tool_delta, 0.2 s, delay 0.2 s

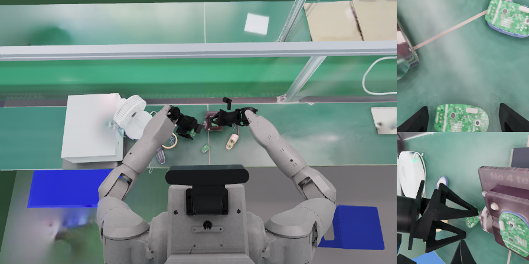R 58 1226 462, -76 63 14, 64 77 4, 0. L -35 1316 423, 48 85 -21, -45 2 -89, 62. Camera 1337, -1 95 31, 100 1 0

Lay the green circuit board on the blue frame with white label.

R500500500 L490499507501500499501
